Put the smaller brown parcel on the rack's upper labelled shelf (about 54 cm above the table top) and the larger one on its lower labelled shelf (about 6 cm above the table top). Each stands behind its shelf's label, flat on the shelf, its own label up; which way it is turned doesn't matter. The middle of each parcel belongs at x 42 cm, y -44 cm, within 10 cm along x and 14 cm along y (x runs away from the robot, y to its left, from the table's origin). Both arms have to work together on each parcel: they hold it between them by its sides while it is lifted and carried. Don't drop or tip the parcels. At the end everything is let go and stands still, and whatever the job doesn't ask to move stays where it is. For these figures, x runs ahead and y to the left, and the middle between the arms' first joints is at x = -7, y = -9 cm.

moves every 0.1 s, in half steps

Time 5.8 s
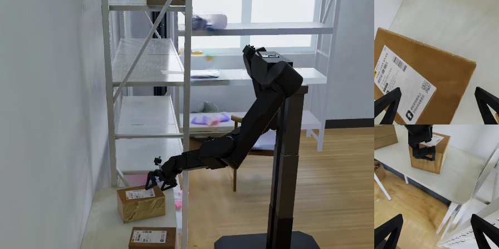C520 R518725712424544452441486580088e608688788 L464736669439579509564542564099e542661618

R480524447515488508500 L510470521
R474524447515486508500 L501440526e506494485
R474528449517486506500 L496414516e507484471
R467526450519486508500 L503426474515516512500
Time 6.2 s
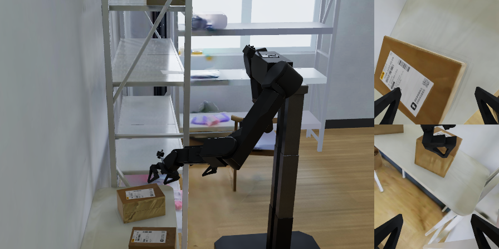C520 R513729705426545450435472571088e599691785 L466730673441580510567541562099e543660616

R466526448519484508500 L516452431520530518500
R463526452519484506500 L529474387512528519493
R461526453519486506500 L539484386510530519493
R459524453519486508500 L547500409506534517500
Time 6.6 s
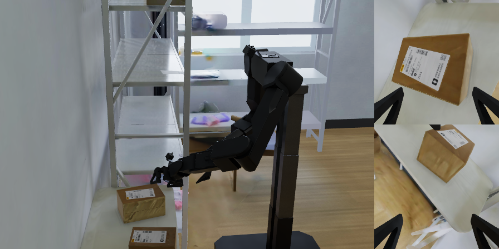C520 R504736697429549450430455555088e584693780 L472723655435566537575546548092e554651596

R459524449519486506500 L546510417502534514500
R457524453521486506500 L533526421499532512500
R457522453521484506500 L518540409492528513500e514490485
R455522453520484504500 L502554412490526513500e493504507
